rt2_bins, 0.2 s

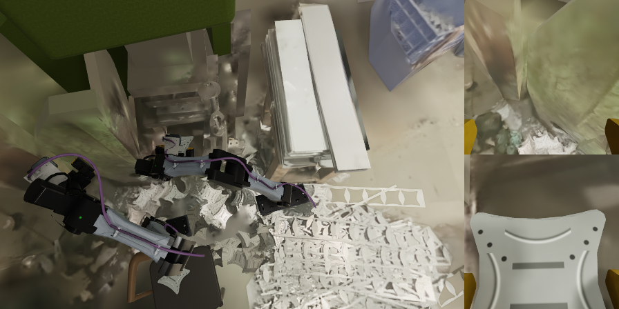R 306 117 761, 71 -28 -64, -36 -93 0, 93. L 211 433 1016, 73 45 -50, 52 -85 -1, 93. Camera -92 -11 1748, 30 -8 -95, -26 -97 0

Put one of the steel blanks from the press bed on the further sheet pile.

0 128 128 128 128 128 128 35 128 128 128 128 128 128 0
